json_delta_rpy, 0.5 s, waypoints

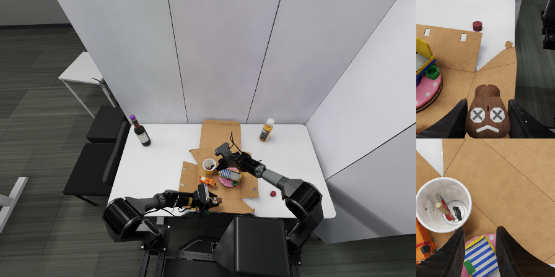R 346 -1 151, 42 35 -84, 65 -76 0, 27. L 146 32 135, 11 -84 -53, -99 -15 2, 35. Camera -83 47 1022, 55 3 -84, 3 -100 -1

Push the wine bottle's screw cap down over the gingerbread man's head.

{"right": {"position": {"x": -5.9, "y": -75.2, "z": -3.3}, "rotation": {"roll": -4.0, "pitch": 5.8, "yaw": -8.7}, "grip": 0.33}, "left": {"position": {"x": 0.1, "y": 0.0, "z": 0.2}, "grip": 0.00}}
